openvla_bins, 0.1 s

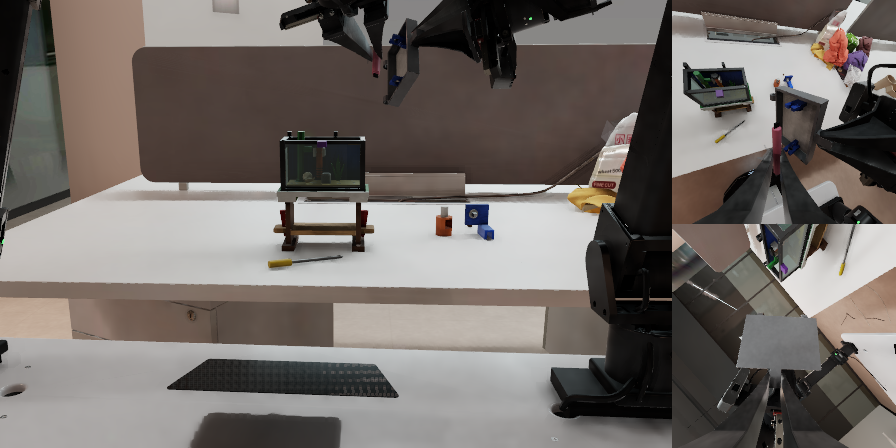R 106 -227 728, -89 19 40, -4 87 -49, 12. L 46 -211 730, 41 54 74, 91 -18 -38, 8. Camera 264, 0 -97 -23

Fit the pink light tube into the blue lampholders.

127 127 127 128 126 129 0 128 128 128 128 128 129 0
